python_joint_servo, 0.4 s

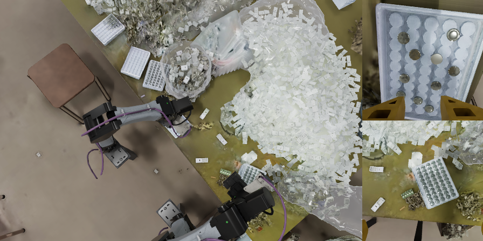R joints -13 76 99 -83 -7 -11, 276 -272 321, 51 1 -86, 1 -100 -1, 93. L joints -22 97 59 -47 1 63, 285 115 46, 9 -5 -99, -99 -9 -9, 26. Camera 136 -95 1357, 13 14 -98, 73 -69 0
right.servo_j([-0.221, 1.330, 1.722, -1.441, -0.123, -0.195])
right.gripper.move(0.093)
left.servo_j([-0.379, 1.689, 1.038, -0.817, 0.011, 1.100])
left.gripper.move(0.026)

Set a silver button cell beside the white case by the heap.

left.servo_j([-0.388, 1.702, 1.047, -0.839, 0.001, 1.112])
left.gripper.move(0.025)
